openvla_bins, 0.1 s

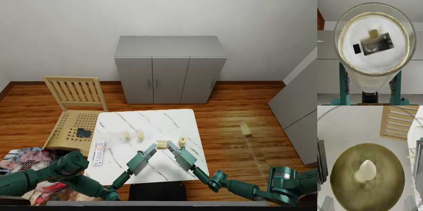R 62 231 800, -70 -57 42, 0 60 80, 52. L -27 249 786, 71 -57 42, 0 -59 -81, 80. Base. Camera 984, 1 -59 -81

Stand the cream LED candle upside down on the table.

128 128 128 128 128 128 36 131 127 129 128 128 128 255 128 128 128
